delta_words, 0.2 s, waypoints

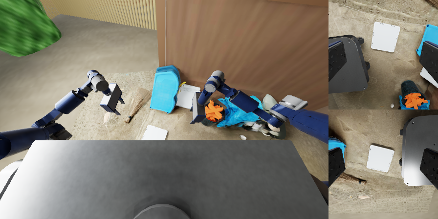R 190 662 302, -3 100 0, -8 0 -100, 86. L -311 660 367, 3 100 0, 13 0 99, 86. Base. Camera 1466, 0 88 47, 100 0 0

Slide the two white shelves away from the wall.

R down 14 away 1 tipaway 0 L right 1 down 16 near 1 tipaway 0 B500500500
